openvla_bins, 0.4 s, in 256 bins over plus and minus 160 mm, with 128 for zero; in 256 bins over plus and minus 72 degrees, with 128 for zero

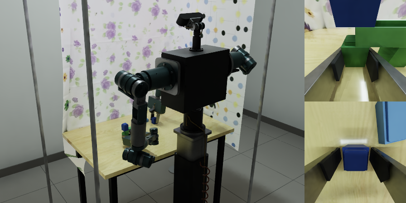R 17 128 2228, -13 96 26, -59 -29 76, 50. L -165 219 2004, -63 -5 77, 76 -22 61, 31. Camera 911, 0 -94 -34

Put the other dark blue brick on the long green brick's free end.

128 131 129 128 129 128 26 128 128 128 128 128 128 0
